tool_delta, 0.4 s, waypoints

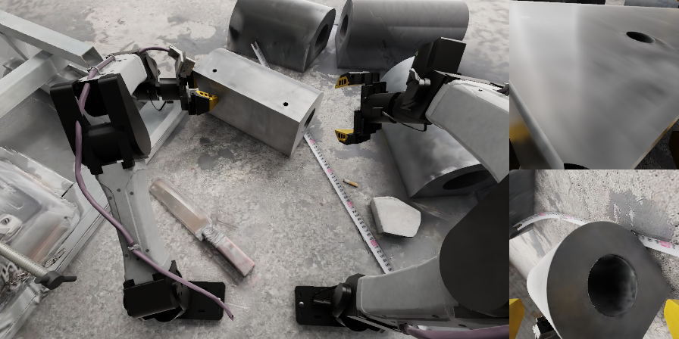R 198 420 352, -48 68 56, 8 67 -74, 94. L -127 464 466, 95 22 22, 26 -20 -94, 93. Camera 559, -1 91 42, 100 2 0

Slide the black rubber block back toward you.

R500500500500500500499 L504501499500499500501
